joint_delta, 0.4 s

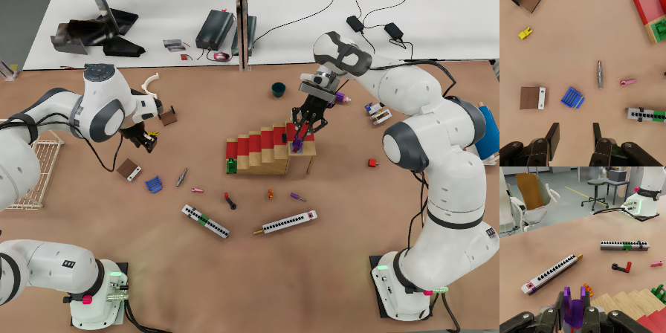R joints 25 35 -10 -89 44 76 -144, 438 -191 231, -74 44 -52, 50 86 2, 23. L joints -10 -22 -18 -141 -7 119 5, 381 334 287, 0 0 -100, -45 -89 0, 41. Camera -157 -10 1206, 44 0 -90, -2 -100 -1

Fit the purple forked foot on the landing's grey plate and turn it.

R500505501493503508498477 L500500500500500500500501
